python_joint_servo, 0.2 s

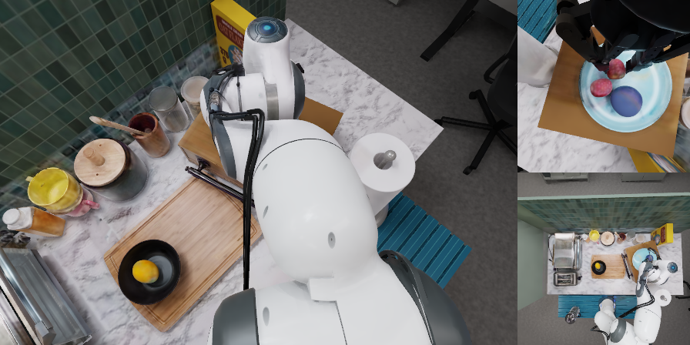R joints -37 16 -2 -109 0 126 23, 486 -382 176, 1 0 -100, 86 50 1, 45. Camera 207 -92 938, 26 -24 -94, -71 -70 -1
arm.servo_j([-0.642, 0.276, -0.033, -1.910, 0.000, 2.207, 0.394])
arm.gripper.move(0.045)

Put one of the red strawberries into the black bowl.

arm.servo_j([-0.602, 0.154, -0.019, -1.996, -0.010, 2.157, 0.505])
arm.gripper.move(0.004)
